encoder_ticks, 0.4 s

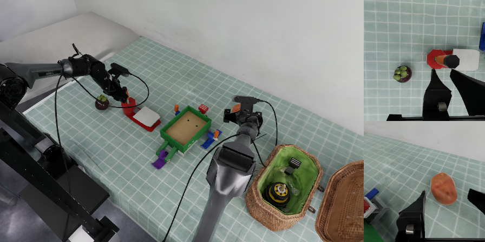R joints 10 132 -96 61 17 -73, 586 -133 59, 66 39 -64, 51 -86 0, 97. L joints -2 85 -54 1 44 -4, 322 290 114, 31 1 -95, 2 -100 0, 37. Camera -67 -331 826, 49 38 -79, 61 -79 -1
2165,3554,957,2741,2246,1219,97,2020,3013,1437,2058,2551,2006,37

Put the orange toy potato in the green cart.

2145,3652,876,3009,2307,934,97,2020,3013,1437,2058,2551,2006,38
